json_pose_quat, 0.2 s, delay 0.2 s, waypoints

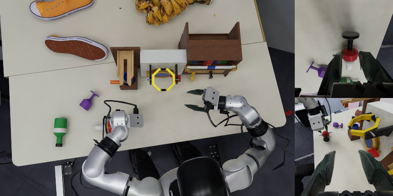R 286 -72 177, 37 85 -37, 90 -43 -9, 46. L 260 208 73, 1 9 -100, -99 15 0, 32. Camera 140 118 1106, 19 -4 -98, -21 -98 0
{"right": {"position": [0.286, -0.072, 0.177], "rotation": [0.331, -0.711, -0.421, -0.456], "gripper": 0.046}, "left": {"position": [0.260, 0.208, 0.073], "rotation": [0.033, -0.652, 0.757, 0.031], "gripper": 0.032}}

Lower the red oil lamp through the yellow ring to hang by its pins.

{"right": {"position": [0.282, -0.079, 0.184], "rotation": [0.453, -0.742, -0.318, -0.378], "gripper": 0.047}, "left": {"position": [0.258, 0.208, 0.071], "rotation": [0.035, -0.651, 0.757, 0.030], "gripper": 0.033}}
